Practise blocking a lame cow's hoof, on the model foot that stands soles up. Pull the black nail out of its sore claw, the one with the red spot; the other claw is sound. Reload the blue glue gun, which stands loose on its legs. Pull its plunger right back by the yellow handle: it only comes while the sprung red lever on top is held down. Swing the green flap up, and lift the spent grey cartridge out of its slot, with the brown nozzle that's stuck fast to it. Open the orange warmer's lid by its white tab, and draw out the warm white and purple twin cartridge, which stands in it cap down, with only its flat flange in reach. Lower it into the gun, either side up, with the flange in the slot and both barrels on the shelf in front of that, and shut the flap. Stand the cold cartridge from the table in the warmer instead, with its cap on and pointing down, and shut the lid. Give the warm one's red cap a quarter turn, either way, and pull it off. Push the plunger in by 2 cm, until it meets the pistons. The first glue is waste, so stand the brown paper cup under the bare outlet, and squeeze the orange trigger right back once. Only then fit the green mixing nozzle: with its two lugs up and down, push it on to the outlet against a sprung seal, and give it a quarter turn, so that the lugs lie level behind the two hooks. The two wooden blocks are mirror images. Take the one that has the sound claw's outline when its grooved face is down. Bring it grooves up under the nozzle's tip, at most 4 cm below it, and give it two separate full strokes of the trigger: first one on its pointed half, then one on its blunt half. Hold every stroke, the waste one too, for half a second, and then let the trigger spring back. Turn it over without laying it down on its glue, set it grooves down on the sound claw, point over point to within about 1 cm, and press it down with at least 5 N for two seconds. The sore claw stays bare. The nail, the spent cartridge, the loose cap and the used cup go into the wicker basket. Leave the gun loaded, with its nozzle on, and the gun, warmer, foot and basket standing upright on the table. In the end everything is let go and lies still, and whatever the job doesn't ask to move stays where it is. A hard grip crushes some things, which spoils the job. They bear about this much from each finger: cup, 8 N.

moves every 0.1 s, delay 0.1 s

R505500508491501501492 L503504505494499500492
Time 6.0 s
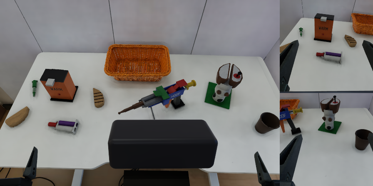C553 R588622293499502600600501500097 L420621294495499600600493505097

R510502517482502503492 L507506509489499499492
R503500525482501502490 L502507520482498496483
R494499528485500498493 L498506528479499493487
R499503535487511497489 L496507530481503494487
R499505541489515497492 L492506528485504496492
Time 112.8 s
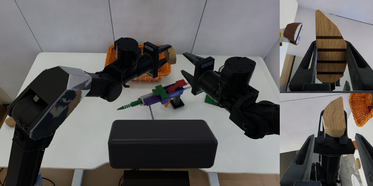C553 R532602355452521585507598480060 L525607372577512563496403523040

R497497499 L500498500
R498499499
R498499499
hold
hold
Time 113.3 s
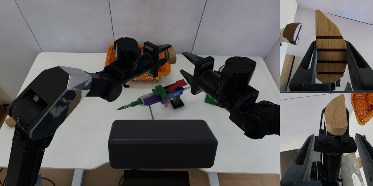C553 R531602355451519585506598481060 L525607372577511563496403523040

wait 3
R495503508499499501500
R489505516498498501500
R485509524
R484509528498499500500
R486509524
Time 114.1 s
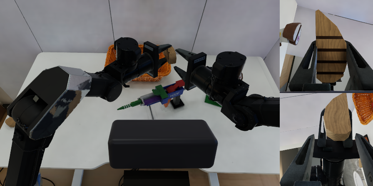C553 R525603362448520583505598480060 L525607372577511563496403522040

R490507521
R496504512499500500466
R499502505499500500466
R502501501500501500480
R502500501500501500485
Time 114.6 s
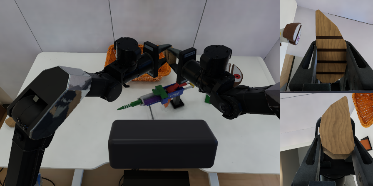C553 R522605367447521582505598479041 L525607372577511563496403522040

R501500501500500500485
R501500501500500500485
R502501501
R502501501
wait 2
L500500500500500500518
L500500501500500500518
L500501500500500500513
R498500499 L499502500
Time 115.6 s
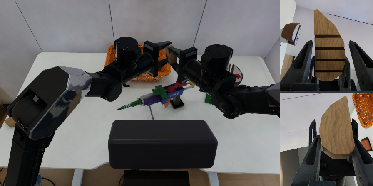C553 R523605367448521583505598479041 L525606372577510563495402522057

R498500499 L500503500
L500503500
L500502500
L489500492
L479499484
R511505502503503489490 L463496477504500507500
R522511504506506479490 L451496475508501515500
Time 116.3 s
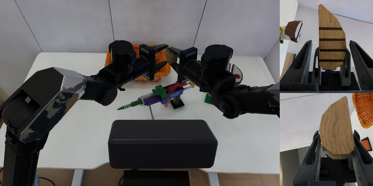C553 R524606368450522584511598481041 L518607367577513563500402520057

R531515505506508473490 L448498479511501521500
R536516506506508469490 L451500484514501526500
R537516505505508468490 L453502486514502527500
R536517505503508469490 L454503486513502527500
R536518505501508469490 L453502487513503527500
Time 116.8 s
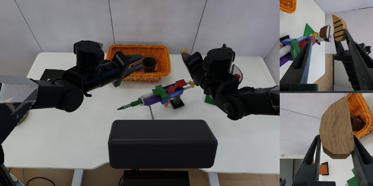C553 R541614371478531592559579487041 L494608358569532565546411494057

R536518506500508468490 L452501487513503527500
R536519506498508468490 L451501487513503526500
R536520505496509468490 L452502486513504527500
R537519505495509468490 L452503486512504528500
R536519505494509469490 L452503487512504527500
